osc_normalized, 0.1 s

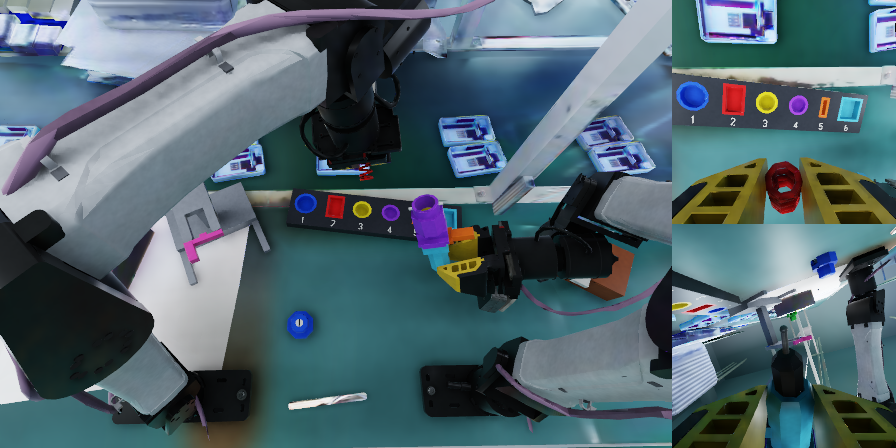R 169 -158 127, 7 94 -32, -94 17 30, 26. L 300 -43 195, 20 -21 -96, 1 -98 22, 19. Camera 22 2 590, 41 -1 -91, -2 -100 0

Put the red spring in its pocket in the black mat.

[0.000, 0.000, 0.000, 0.000, 0.000, 0.000, 0.89, 0.035, 0.016, -0.060, 0.018, 0.071, -0.027, 1.00]
